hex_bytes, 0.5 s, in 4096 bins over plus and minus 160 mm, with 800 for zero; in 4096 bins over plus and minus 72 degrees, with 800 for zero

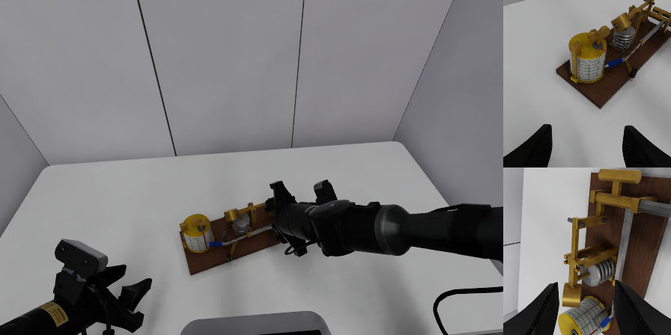R 41 494 377, -33 70 63, 32 72 -62, 39. L -214 483 234, 36 59 72, 90 1 -45, 52. Camera 635, -1 69 73, 100 1 0

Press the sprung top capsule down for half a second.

80A7FC8058008008009AB800800800800800800799
